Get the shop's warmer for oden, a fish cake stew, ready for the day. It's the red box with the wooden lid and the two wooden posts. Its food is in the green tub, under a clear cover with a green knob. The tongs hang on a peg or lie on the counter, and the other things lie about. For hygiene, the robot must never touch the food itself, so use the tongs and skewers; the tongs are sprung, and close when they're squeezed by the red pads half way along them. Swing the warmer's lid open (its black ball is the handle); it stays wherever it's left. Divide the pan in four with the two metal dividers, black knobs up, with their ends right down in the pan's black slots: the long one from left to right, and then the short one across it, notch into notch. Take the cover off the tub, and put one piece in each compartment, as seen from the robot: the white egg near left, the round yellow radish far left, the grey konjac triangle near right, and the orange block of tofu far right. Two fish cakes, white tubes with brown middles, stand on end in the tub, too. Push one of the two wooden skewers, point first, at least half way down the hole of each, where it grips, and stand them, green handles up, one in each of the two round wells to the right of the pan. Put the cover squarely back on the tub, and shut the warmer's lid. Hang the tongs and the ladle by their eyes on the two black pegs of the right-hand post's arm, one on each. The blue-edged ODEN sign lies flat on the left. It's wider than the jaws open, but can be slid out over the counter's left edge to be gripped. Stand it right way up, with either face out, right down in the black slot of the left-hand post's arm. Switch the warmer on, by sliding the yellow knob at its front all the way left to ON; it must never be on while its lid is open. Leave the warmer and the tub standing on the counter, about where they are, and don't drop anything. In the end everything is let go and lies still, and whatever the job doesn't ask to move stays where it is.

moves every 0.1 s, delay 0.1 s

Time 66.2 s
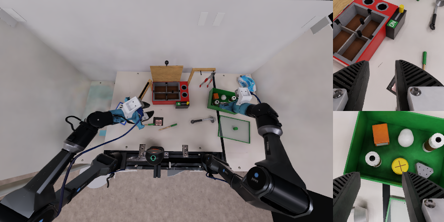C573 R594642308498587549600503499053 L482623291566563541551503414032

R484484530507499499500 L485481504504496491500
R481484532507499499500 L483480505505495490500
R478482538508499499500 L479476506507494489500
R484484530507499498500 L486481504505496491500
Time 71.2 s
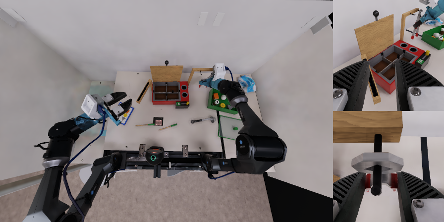C573 R572641347497575566600501503038 L462603298569529566569503427032

R500502499
R500499499
R500495499
R501495499
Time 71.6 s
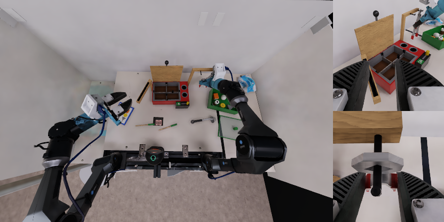C573 R572641347497575567600501502038 L462603298569529566569503427032

R501496499
R500496499
R500496499
R500496499
R500496499
R500496499
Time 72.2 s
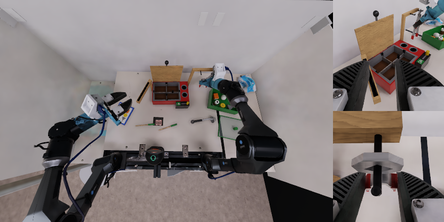C573 R572641347497575566600501503038 L462603298569529566569503427032

R500496500
R500497500
R500497500
R500497500
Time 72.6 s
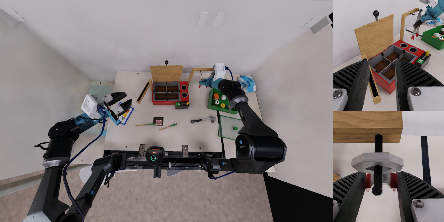C573 R572641347497575566600501503038 L462603298569529566569503427032

hold
hold
hold
hold
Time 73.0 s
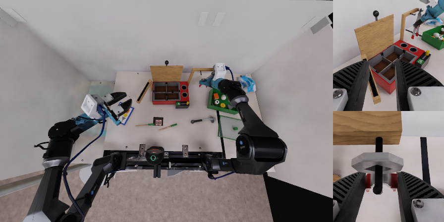C573 R572640347497575566600501503038 L462603298569529566569503427032

hold
R500498500
R500497500
R500497500
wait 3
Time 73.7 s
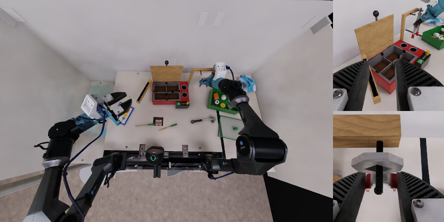C573 R572639347497575566600501503038 L462603298569529566569503427032

hold
R500500498
R501500497
R501501495
R500503494
R500503493
R500503494
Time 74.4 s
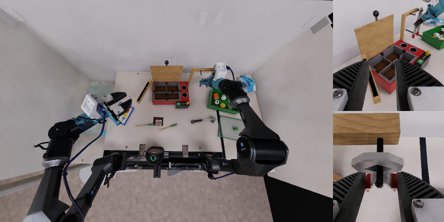C573 R572639346497575566600501502038 L462603298569529566569503427032

R500503494
R499503494
R499502494
R500502495
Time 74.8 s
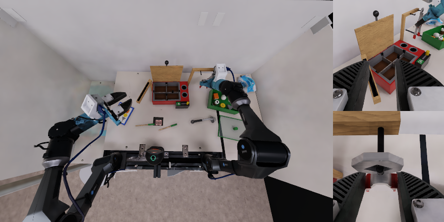C573 R572639344497575566600501502038 L462603298569529566569503427032

R500502495
R500502496
R500502495
R500502495
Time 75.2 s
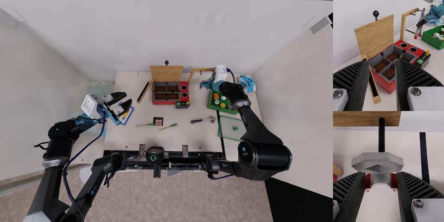C573 R572639342497575566600501503038 L462603298569529566569503427032

R500503493
R501503492
R501503493
R501502496
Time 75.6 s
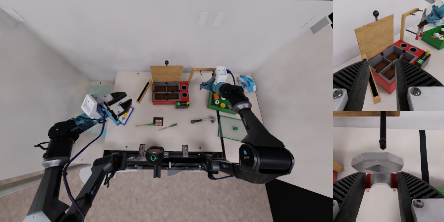C573 R571639339497575566600500503038 L462603298569529566569503427032

R501502499
R501502500
R501502500
R501503500
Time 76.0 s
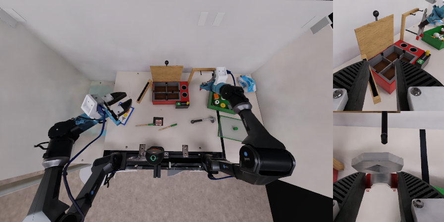C573 R571639339497575566600501503038 L462603298569529566569503427032

R501502500
hold
hold
hold
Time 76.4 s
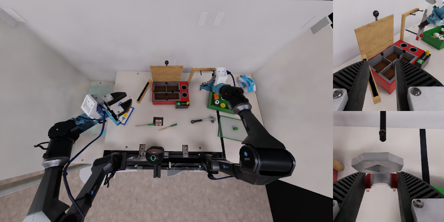C573 R572639339497575566600501503038 L462603298569529566569503427032

hold
R501501492
R501500484
R499490483500498502500
R497479485501497503500
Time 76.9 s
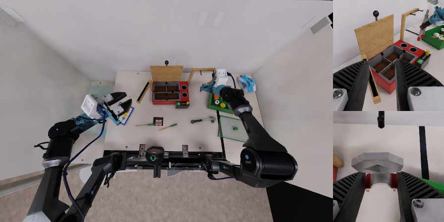C573 R572639336497575566600501503038 L462603298569529566569503427032

R507470489501496503500
R517467490501495502500
R530475492500496500500
R535484494499496499500
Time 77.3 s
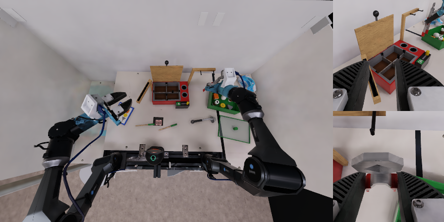C573 R577629333493573568600504506038 L462603298569529566569503427032

R534492495499497499500
R522497496498497499500
R516504497498497500500
R513509498497497500500
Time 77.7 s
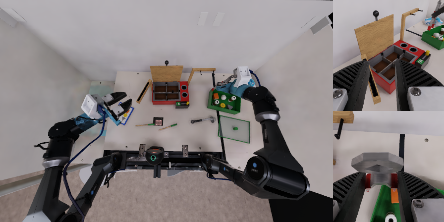C573 R587626331494572569600502508038 L462603298569529566569503427032

R513512498497497500500
R511511498497498500500
R508509499497498500500
R506509499497498501500
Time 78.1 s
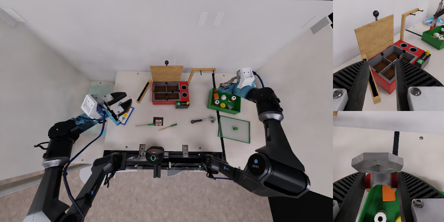C573 R592628331494573568600500509038 L462603298569529566569503427032

R505509499497498501500
R505508500497498501500
R504507500498498501500
R503506500
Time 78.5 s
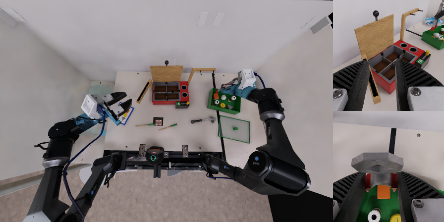C573 R595630330494574567600499510038 L462603298569529566569503427032

R500505500
R498504500498499502500
R497504500498499502500
R497504500498499502500
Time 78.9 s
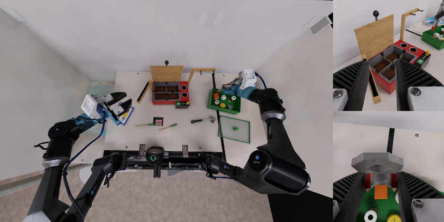C573 R596631330494574567599499510038 L462603298569529566569503427032

R497504500
R498501500
hold
hold
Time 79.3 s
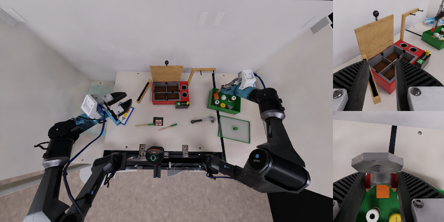C573 R595631330492575566599501511038 L462603298569529566569503427032

hold
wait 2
R500509500
R500517500
R501526499
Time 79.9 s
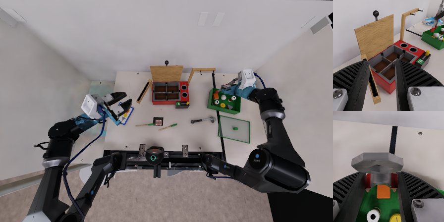C573 R595632330491575566599502511038 L462603298569529566569503427032

R502531499
R503532500
R503531500
R503528500500500499500
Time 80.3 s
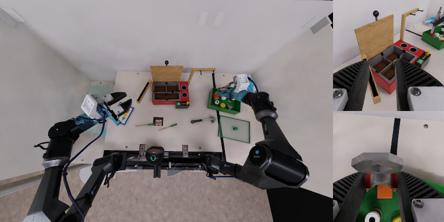C573 R595642330490575566599503512038 L462603298569529566569503427032

R503526499
R503518499
R503510499
R503505499
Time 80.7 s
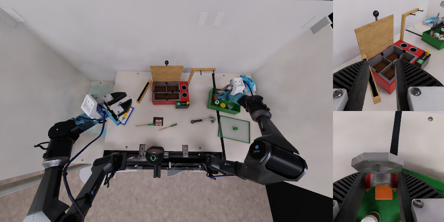C573 R595648330490575566599503512038 L462603298569529566569503427032

R502503498
R502503498499501498485
R502503498499501498485
R501503498499500499490
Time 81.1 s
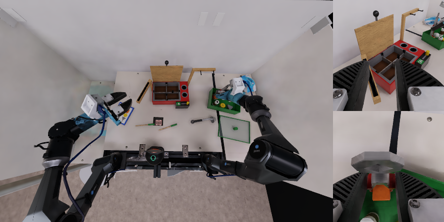C573 R595648330491575566599502511032 L462603298569529566569503427032

R500503498499500499492
R499503498499499499492
R499502498499499499492
R499493498
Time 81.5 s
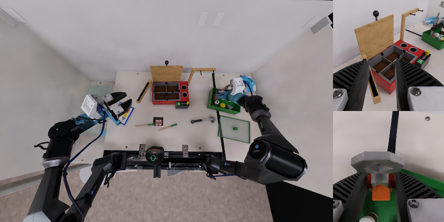C573 R596648330491575566599502511032 L462603298569529566569503427032

R499483498
R499471498
R498459501
R498451503
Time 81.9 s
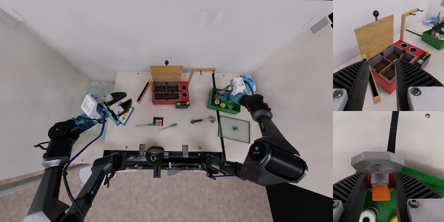C573 R596644329492577563599501511032 L462603298569529566569503427032

R498449503
R498463502
R498476501
R498486501
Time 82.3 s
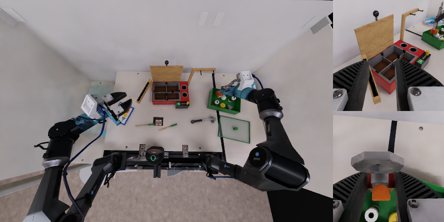C573 R596634329492577564599501511032 L462603298569529566569503427032

R498489502
R498489503
R499488503
R499490502
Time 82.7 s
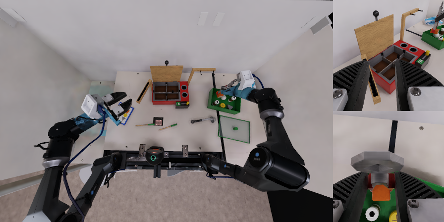C573 R596633329492577564599501511032 L462603298569529566569503427032

R499493502
R499496501
hold
hold
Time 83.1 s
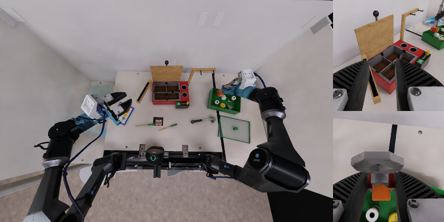C573 R595631330492576565599501512032 L462603298569529566569503427032

hold
R489494500
R478488500499500500490
R466486501
R460488500498500500490
R459490500497500501490
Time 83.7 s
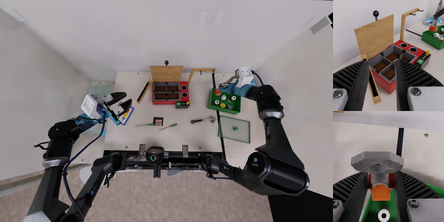C573 R586627330491576564599502512032 L462603298569529566569503427032

R459494500497500501490
R459497500497500500490
R458499500497501500490
R472499500
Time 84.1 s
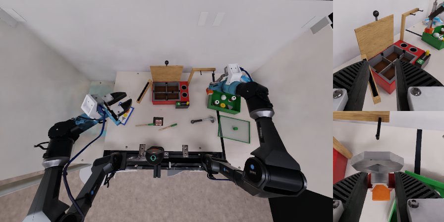C573 R571625330490578561599504512032 L462603298569529566569503427032

R473499501
R469500502499500500490
R463500503
R472501502
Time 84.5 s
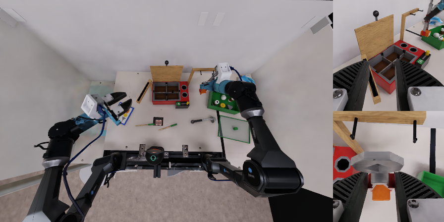C573 R560624331489579561599505512032 L462603298569529566569503427032

R472504504
R469506505499501499490
R463506507
R472505506
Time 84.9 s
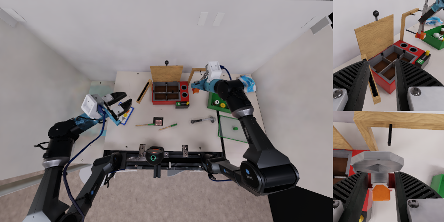C573 R548624332489579561599505511032 L462603298569529566569503427032

R472505508499502499490
R470504511500502498490
R464504514
R473505510
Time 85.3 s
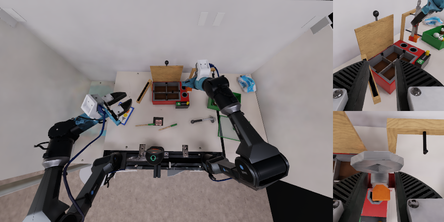C573 R537624334490579561599506509032 L462603298569529566569503427032

R473505511502502498490
R470506513502502498490
R468505516503503498490
R465507515503503497490
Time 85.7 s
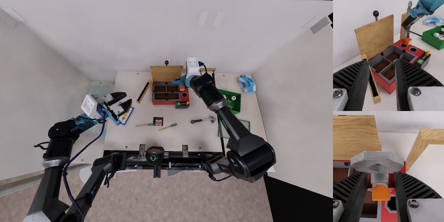C573 R527624338491577563600506507032 L462603298569529566569503427032

R467509515504504497490
R477516512503504497490
R488522509502503497490
R496528506501502497490
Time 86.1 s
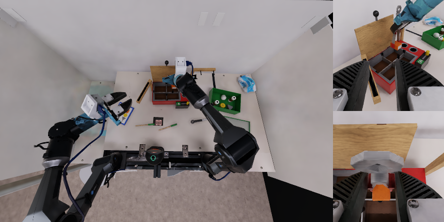C573 R517627341495576565600504503032 L462603298569529566569503427032

R500531506
R500526504
R500525503
R499523503
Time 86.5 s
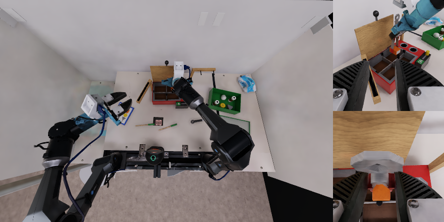C573 R518634342497575566600503500032 L462603298569529566569503427032

R499523503500498498490
R499522503500498498490
R499519502500498498490
R500517502
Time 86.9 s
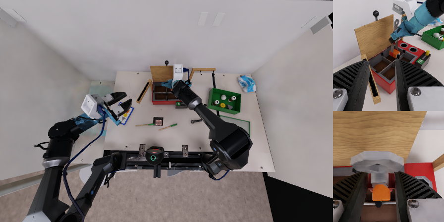C573 R517639342497575566600503501032 L462603298569529566569503427032

R500516502
R500517502
R500517502500498498490
R500515501500498498490
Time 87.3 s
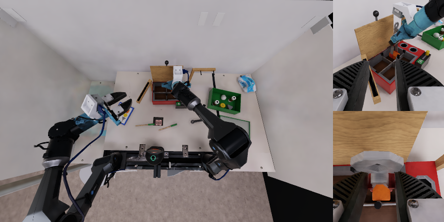C573 R517641342497575566600503501032 L462603298569529566569503427032

R500511501500498498490
R500509501500498498490
R500508501500498498490
R500508501500498498490
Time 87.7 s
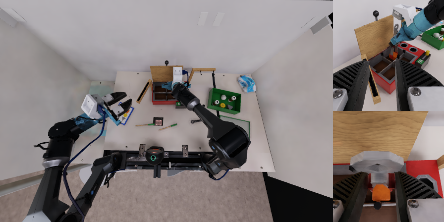C573 R517642342497575566600503501032 L462603298569529566569503427032

R500508501500498498514
R500507501
R501506500
R501504499500500499491
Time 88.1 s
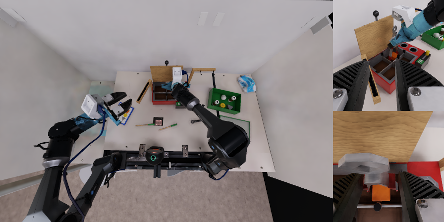C573 R517644343496575566600502503044 L462603298569529566569503427032

R501503499499500499491
R501502499500500499494
hold
hold
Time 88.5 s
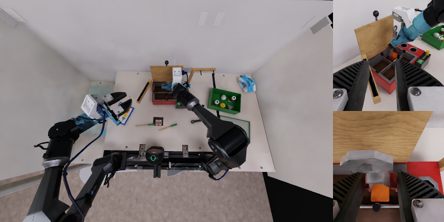C573 R517644343497574567600501503038 L462603298569529566569503427032

hold
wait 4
R501488500
R500476500
R501461499
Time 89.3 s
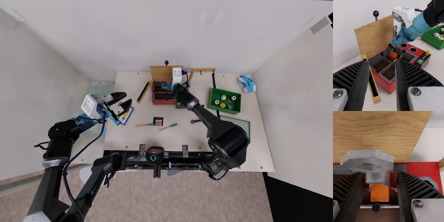C573 R517643342498575566600500503038 L462603298569529566569503427032

R500447500
R499442501502500502500
R498443501503500503500
R507459497502500503500
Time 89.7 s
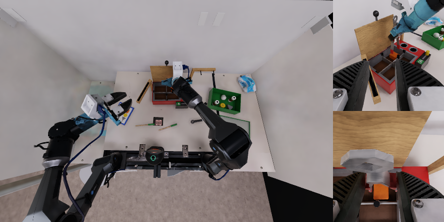C573 R517631343498576565600500503038 L462603298569529566569503427032

R516473494500500504500
R528483490499500504500
R538489488498501504500
R538491488499501504500
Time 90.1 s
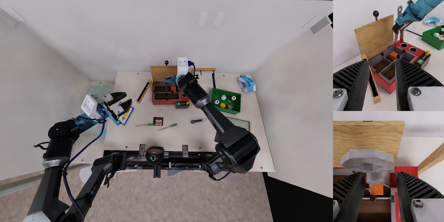C573 R525627339498578563600501502038 L462603298569529566569503427032

R537489489501501504500
R536488489502501504500
R537488489502501503500
R524487494503500503500
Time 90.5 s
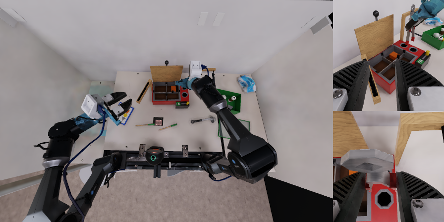C573 R539627334498580560600503500038 L462603298569529566569503427032

R525487495503501503500
R529488494504501503500
R537488492504502503500
R526488495504501502500
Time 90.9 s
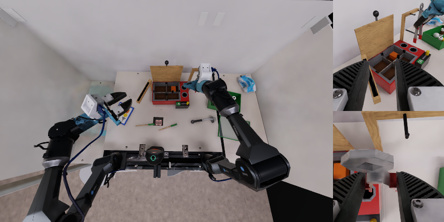C573 R550628330498580559600504498038 L462603298569529566569503427032

R526488496504501502500
R530488495505502502500
R537488493505503502500
R527488496505502502500
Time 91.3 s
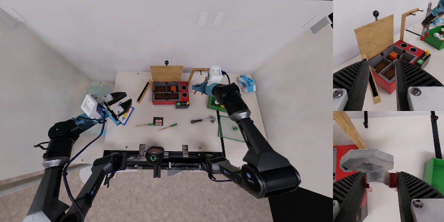C573 R560628327500580559600504495038 L462603298569529566569503427032

R527488496505502501500
R531488495505503501500
R538489493506504501500
R527489497506503501500
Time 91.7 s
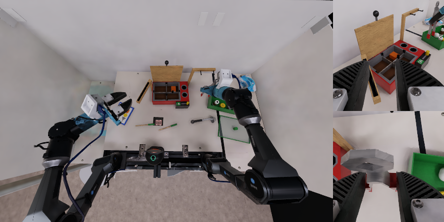C573 R570629324502580560600504492038 L462603298569529566569503427032

R527489497506502500500
R531489495506503500500
R539490493506504500500
R528489496506503500500
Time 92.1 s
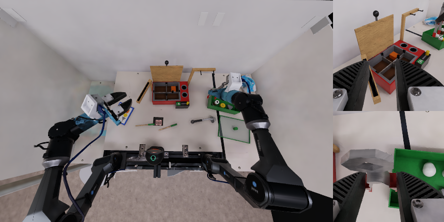C573 R582630320504580560599504488038 L462603298569529566569503427032

R528491496506503499500
R532492495507504498500
R536493493507505498500
R529491496506504498500
